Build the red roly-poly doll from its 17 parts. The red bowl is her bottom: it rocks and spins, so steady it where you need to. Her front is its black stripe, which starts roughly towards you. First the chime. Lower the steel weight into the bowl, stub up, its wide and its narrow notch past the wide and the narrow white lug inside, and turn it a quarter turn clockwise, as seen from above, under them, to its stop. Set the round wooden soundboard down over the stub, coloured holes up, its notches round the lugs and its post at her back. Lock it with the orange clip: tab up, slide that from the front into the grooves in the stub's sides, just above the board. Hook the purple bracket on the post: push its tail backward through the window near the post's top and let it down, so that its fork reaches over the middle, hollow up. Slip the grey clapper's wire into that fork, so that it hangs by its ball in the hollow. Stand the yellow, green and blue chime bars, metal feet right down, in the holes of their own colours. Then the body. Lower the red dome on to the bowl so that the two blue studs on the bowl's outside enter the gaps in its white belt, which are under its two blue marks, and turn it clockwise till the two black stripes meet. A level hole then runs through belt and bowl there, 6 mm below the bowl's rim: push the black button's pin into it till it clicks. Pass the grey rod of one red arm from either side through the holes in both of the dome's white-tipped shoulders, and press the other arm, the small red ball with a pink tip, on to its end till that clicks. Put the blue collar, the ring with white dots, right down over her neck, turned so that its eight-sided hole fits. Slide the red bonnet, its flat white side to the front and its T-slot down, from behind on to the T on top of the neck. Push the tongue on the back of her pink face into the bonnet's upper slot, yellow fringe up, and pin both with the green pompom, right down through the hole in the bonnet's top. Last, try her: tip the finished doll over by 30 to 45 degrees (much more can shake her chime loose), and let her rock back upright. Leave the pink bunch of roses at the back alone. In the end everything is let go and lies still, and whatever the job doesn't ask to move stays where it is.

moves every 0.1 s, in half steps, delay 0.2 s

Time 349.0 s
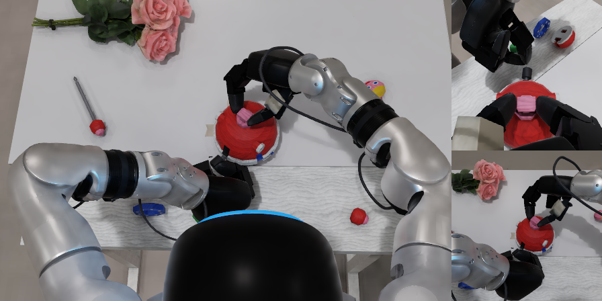C569 R496681335454571448425500567018e546645298 L481699318480565574549572451000e441632296

hold
R504510497497500496490 L502500501
R509520496494502494490 L503500502
R511526492493502492490 L503500504
R511524492493502492490 L503500504
R512530491491502491490 L504498505
R515532490492502489490 L504498505
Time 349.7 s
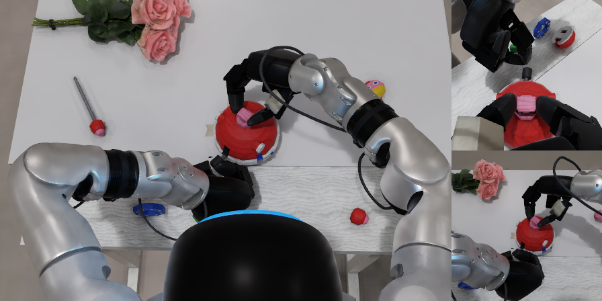C569 R496681335454571448425500566018e546645298 L481699318479565573549572450000e442632296

R518536489491502488490 L504498505
R518540487489504487490 L506498506
R521546487490504485490 L506498506
R519544486490504485490 L506496506e510490506
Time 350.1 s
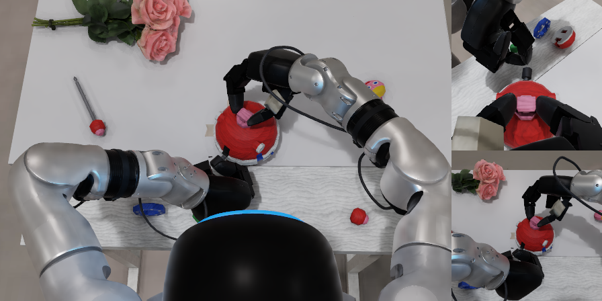C569 R496681335454571448425500566018e545645298 L481699318479565573549572450000e442632296

R519544486489504487490 L503496504e509490505
R519544486489504487490
R520542488489504487490 L497504498
R518542487489504487490
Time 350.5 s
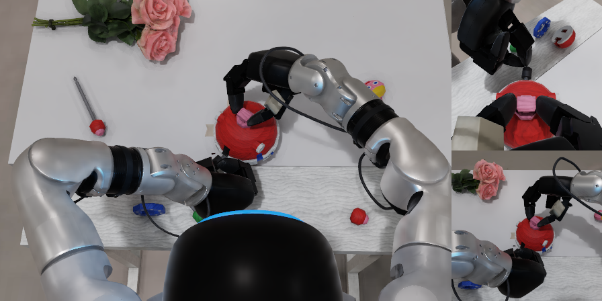C569 R496681335454572448425500566018e546645298 L482698319480565574549572451000e443630297

R518542487489504487490
R518542487489504487490
R520542488489504487490
R520540488489504487490
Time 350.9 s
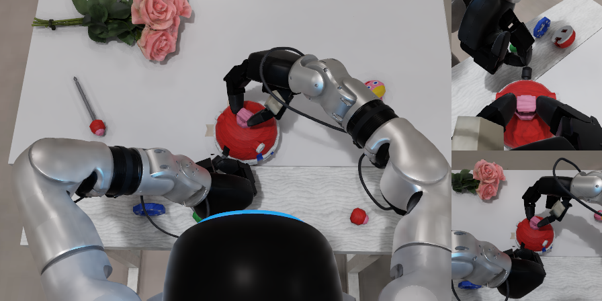C569 R496682335454572448425500566018e545645298 L482698318480565574549572451000e443630297

R518540487489504487490
R518540487490504485490
R518538487490504485490
R518538487489504487490
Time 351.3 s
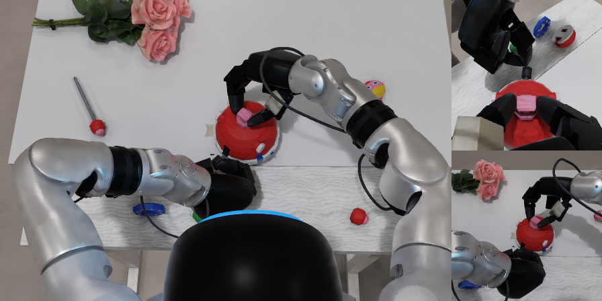C569 R496682335454572448425500566018e545645298 L481699318479565573549572451000e443631297

R520536488491504488490
R518536487491502488490 L503498502
R518536485491502488490 L506496506501502498500
R517536486491502488490 L509494509
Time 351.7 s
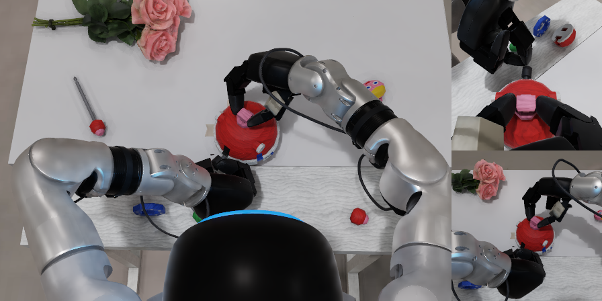C569 R496682335454572448426501567018e545645298 L482699318479565573549572451000e443631297

R516536484491500488490 L509492512504502497500
R516536484489500487490 L512492511505500496500
R514536483488500489490 L513490514505500496500
R514536483488500489490 L515488515507500495500
